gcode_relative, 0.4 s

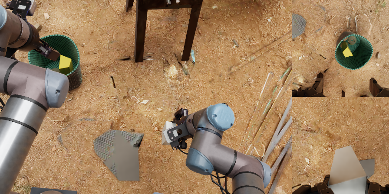R 324 -145 294, -2 29 -96, -100 0 2, 60. L 508 303 526, 29 -7 -95, 49 87 9, 88. Camera 152 16 1307, 28 -5 -96, 9 -99 8

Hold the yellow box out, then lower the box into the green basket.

T1 G91 G1 X0.0 Y0.0 Z0.0 A0.0 B0.0 C0.0 S19.9
T2 G91 G1 X41.8 Y9.0 Z-105.9 A-0.9 B2.4 C-16.6 S87.6
